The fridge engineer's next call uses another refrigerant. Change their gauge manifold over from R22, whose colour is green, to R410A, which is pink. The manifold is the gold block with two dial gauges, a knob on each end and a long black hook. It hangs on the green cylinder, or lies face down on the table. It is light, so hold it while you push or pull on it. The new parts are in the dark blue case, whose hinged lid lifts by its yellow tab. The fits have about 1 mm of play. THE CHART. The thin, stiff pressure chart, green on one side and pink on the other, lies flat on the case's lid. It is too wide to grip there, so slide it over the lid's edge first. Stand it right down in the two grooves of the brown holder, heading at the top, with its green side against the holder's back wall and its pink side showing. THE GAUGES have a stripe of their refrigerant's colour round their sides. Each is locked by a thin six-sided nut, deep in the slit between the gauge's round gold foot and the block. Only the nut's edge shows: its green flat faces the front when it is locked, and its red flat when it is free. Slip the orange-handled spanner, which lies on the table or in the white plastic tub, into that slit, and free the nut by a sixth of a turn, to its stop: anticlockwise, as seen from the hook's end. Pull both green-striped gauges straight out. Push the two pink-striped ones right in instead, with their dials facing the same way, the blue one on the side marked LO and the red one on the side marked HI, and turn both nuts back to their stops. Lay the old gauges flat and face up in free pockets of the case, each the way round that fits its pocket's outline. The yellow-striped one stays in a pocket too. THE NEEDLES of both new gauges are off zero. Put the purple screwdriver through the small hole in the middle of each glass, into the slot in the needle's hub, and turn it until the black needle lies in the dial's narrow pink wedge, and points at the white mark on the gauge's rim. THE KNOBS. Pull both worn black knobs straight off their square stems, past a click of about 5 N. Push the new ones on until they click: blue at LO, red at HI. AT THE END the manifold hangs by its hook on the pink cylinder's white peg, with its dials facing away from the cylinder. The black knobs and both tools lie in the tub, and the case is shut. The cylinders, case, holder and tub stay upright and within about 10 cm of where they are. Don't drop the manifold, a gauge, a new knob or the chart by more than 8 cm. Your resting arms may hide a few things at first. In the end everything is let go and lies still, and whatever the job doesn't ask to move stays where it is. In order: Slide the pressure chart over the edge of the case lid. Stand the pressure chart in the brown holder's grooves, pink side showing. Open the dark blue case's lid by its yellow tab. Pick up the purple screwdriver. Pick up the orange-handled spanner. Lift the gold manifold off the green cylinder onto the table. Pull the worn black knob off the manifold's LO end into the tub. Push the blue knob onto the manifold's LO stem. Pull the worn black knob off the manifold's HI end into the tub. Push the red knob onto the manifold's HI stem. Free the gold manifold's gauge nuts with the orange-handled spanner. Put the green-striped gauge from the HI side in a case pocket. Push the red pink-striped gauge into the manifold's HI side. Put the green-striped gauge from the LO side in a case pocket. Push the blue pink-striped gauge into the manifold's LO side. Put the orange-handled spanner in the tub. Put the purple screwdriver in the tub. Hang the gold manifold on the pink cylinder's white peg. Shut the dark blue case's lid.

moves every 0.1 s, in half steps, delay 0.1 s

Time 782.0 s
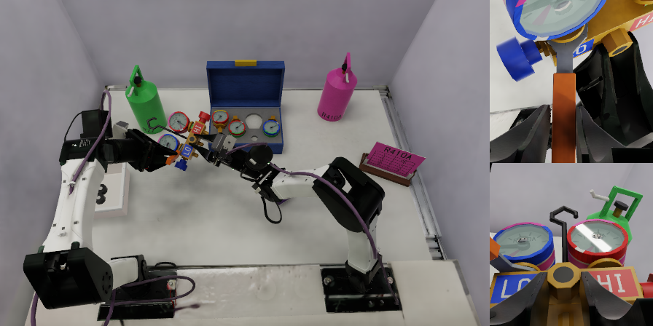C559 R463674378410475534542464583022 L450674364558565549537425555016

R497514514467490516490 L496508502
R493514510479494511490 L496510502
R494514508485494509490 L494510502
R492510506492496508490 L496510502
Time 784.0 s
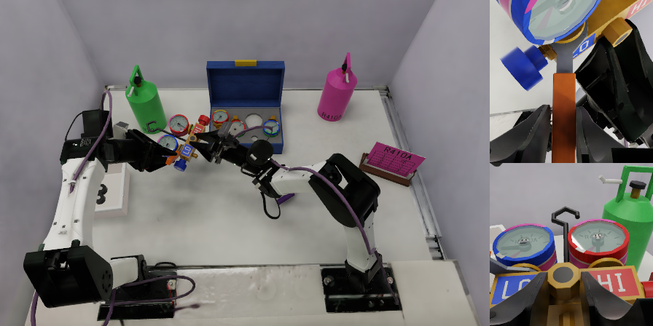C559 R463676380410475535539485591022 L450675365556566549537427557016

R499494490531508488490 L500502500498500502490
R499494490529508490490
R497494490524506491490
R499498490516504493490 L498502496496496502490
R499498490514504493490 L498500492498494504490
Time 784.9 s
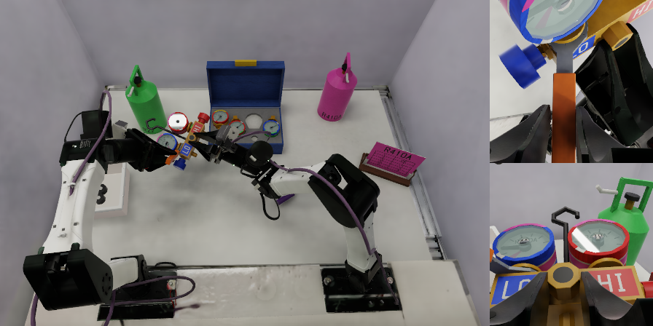C559 R462675379410473534540476588022 L449674365555566551538426555016

R502506498504504494490 L499494480488506493490
R504508498500502494490 L497492480490504493490
R504508500 L499490480490504493490
R506510502 L503490480492500498490
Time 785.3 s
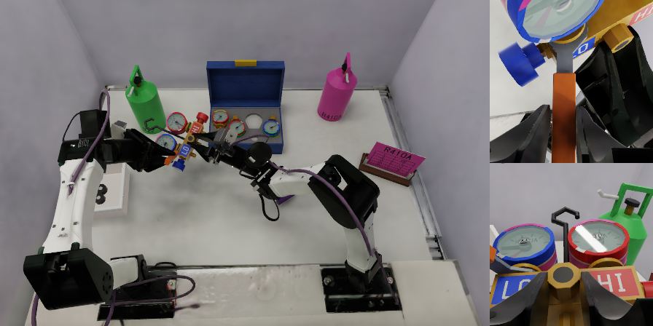C559 R461674378409473533540472587022 L449674364556566550539426555016

R506510504 L505488478494498500490
R506512504 L505490478
R504512504 L501490480
R504514504 L501492482494498500490
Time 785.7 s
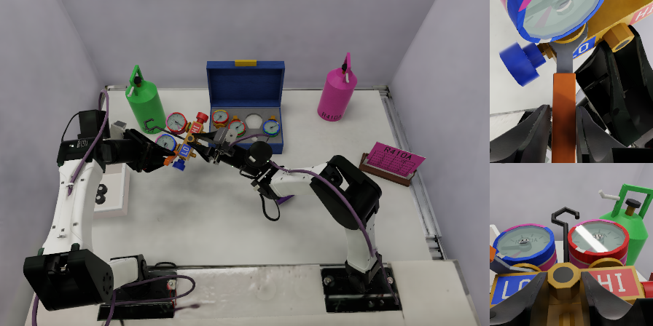C559 R462674378409473532539472587022 L449673364556566550539426554016

R504516506 L501494484494496500490
R504516506 L501494486494496500490
R504514506 L501494486494498500490
R502512506 L501494488
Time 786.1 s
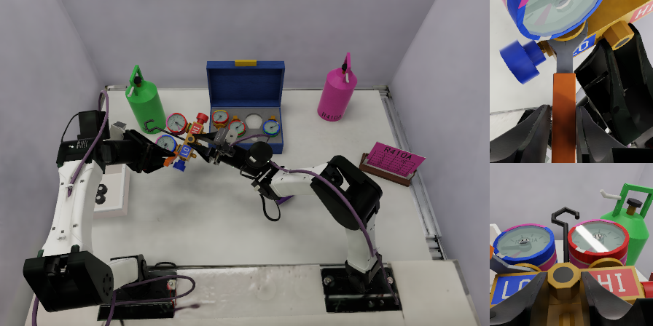C559 R462674377409474532539472588022 L449673363556566550539426555016

R502508506 L500494492
R500506506 L500494496
R500504506 L500494498
R498504504
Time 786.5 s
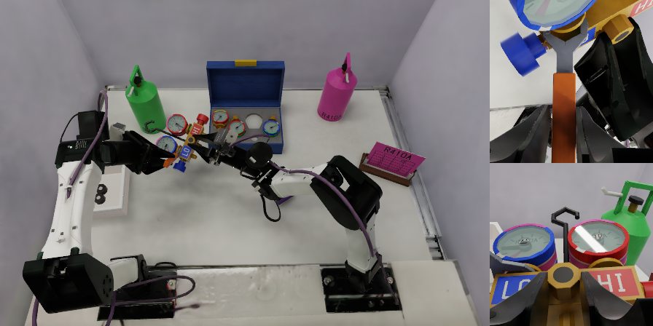C559 R462675377409474532539472588022 L449673362556567549538427557016

R498504504
R498504504
R498504504
R498504504
R498504504
R498504504
R498504504
R498504504
R498504504
R498504502 L501496490
R498504502 L499490480498500498490
L501490480
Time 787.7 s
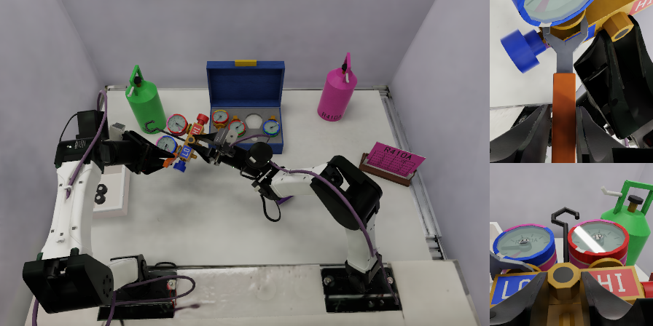C559 R462675377409474532539472588022 L449672361556567549538427557016

L499484472
L500480466
L498476464
L496472464502502498490
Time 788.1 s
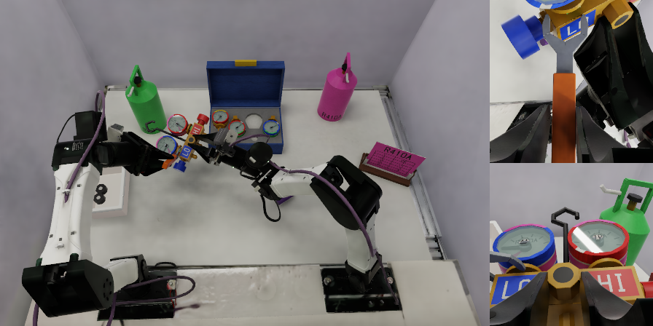C559 R462675378409475533539473588022 L449671359555568548538428558016

L497478474
R500494500 L499488482
R500494500 L503494488
R500494498 L502498492
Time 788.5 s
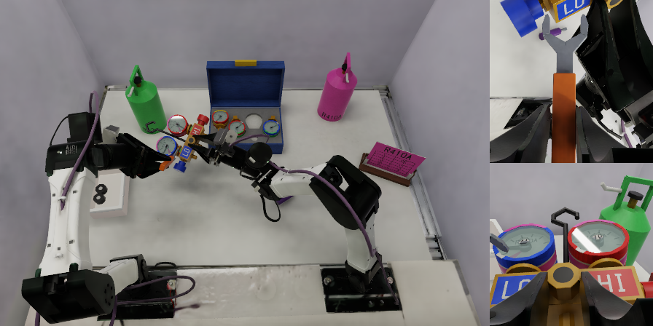C559 R462676378409475533539473588022 L448668356555568549537428558016

R498496498 L500496492
L500496494
L500496494
L502498496
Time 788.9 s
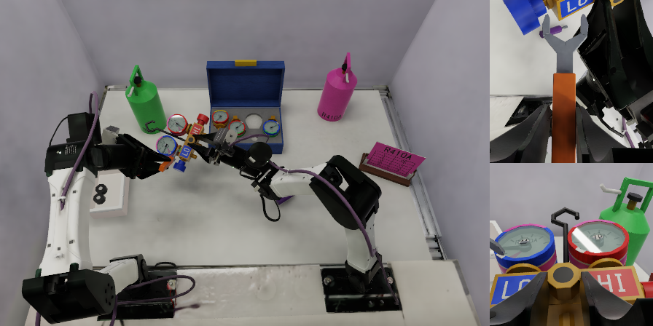C559 R462675378409475533540473588022 L448668355555567549538427558016

L502498496
hold
hold
hold
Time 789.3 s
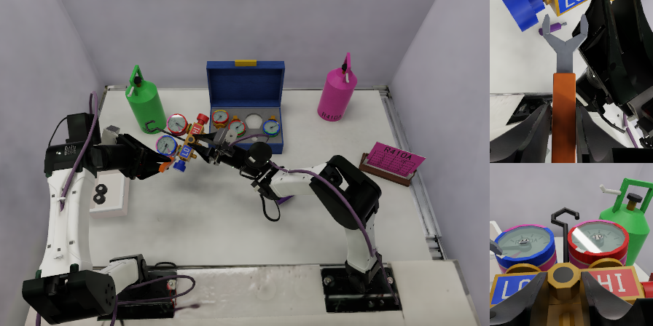C559 R462675378409475533540473588022 L449667355556567549538427556016

hold
hold
L490490471498502508490
L477478443495506514490
L438478459506512536490
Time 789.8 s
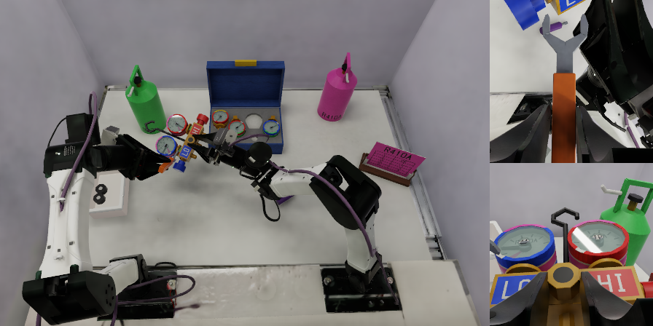C559 R462675378409475533539472588022 L448666354556567548539427556016

L407486487517516559490
L385520514518526573490
L372552529514532581490
L366574533508538583490
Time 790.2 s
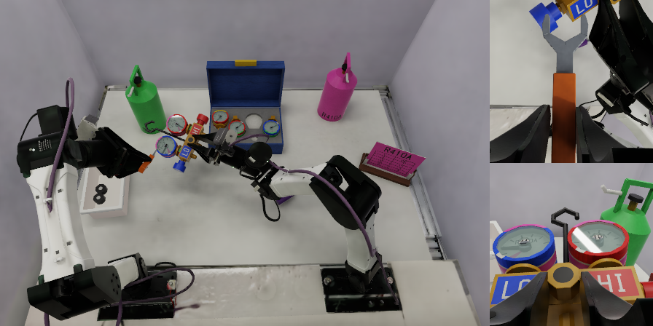C559 R462675378409475533539472588022 L436661353543573553558432546016

L364578535508542585490
L362580539508546585490
L359582545510548585490
L355594550508548585490
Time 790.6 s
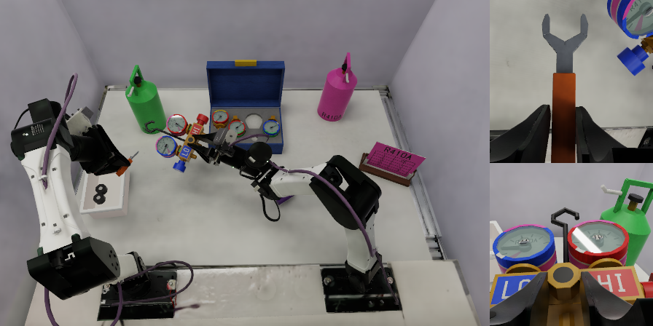C559 R462675378409475533539472588022 L419671357526583549584455530016

L355608550504548582490
L363626549498548576490
L369636549496546570490
L402636541499532552490
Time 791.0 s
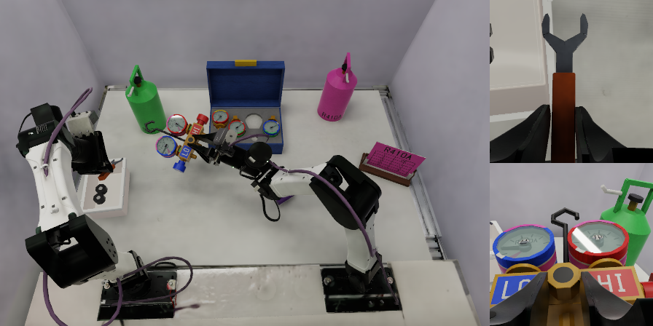C559 R462675378409475533539472588022 L402687362511588545598484508016

L430632534502520538490
L455614526505508524490
L467602522505504518490
L477588513501500512490
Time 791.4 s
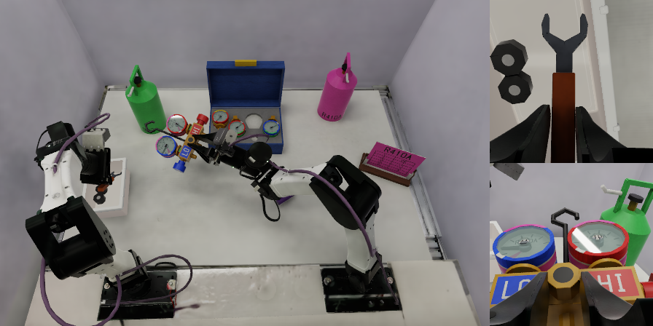C559 R462675378409475533539472588022 L396708364505591542600496496016

L482578501498498508490
L484552501498496508490
L482530503500496508490
L484516505500496508490
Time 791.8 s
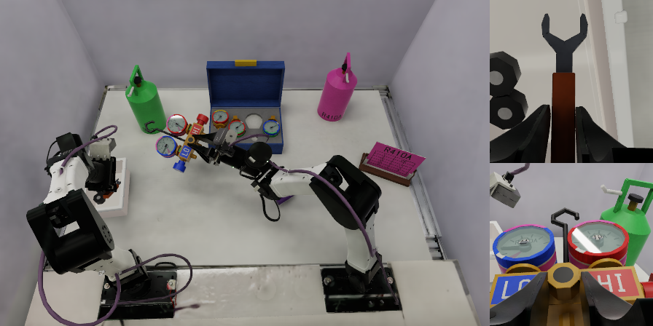C559 R462675378409475533539472588022 L396717363505591542600497495016

L486514503498496508490
L488516499496496508490
L488516497496496508490
L490514497496498506490
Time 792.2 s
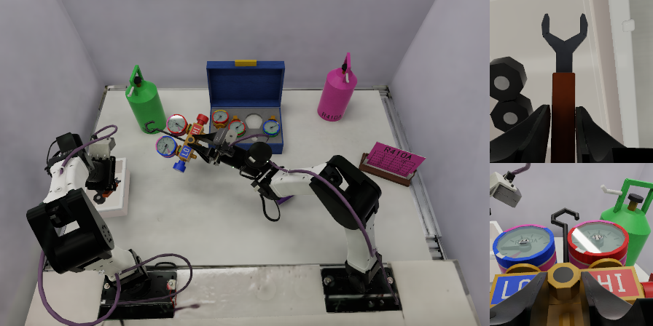C559 R462675378409475533539472588022 L394718364503590543600499495016

L494510496
L498504498
hold
hold
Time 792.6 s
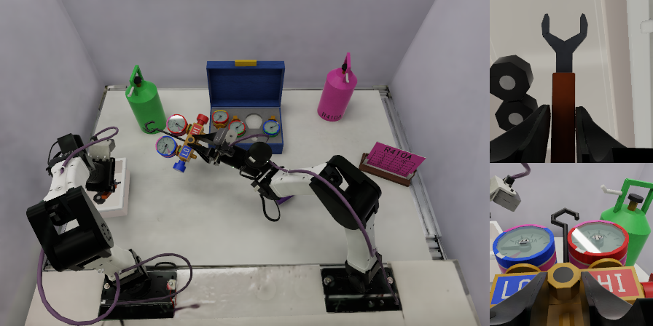C559 R462675378409475533539472588022 L393719364501591541600501496016

hold
hold
R517486517500506498490 L502500500500500498514
R534470534498510496490 L502500500500500498513
R553456551498516498490 L504500496498500498512
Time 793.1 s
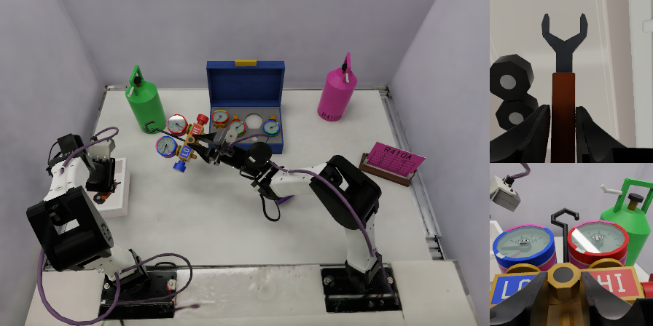C559 R462676378409475533539473588022 L393719364501591541600501496021

R569432562502520500490 L509502490496500496500
R577416564506520506490 L511474485492500496500
R577414560510520509490 L515448477490500493500
R577430560510520509490 L513406479492500494500
